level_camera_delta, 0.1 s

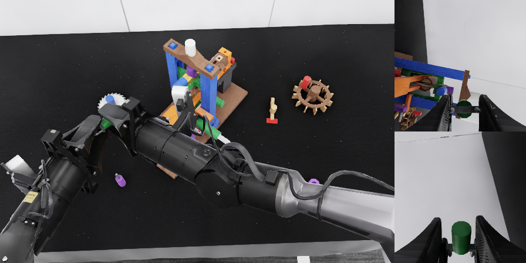R -148 464 272, -82 19 54, 10 98 -18, 30. L -174 465 250, 32 16 93, -10 -98 20, 27. Camera 704, -2 88 47, 100 2 0

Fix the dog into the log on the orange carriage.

R500501499499500500470 L500500500500500500473
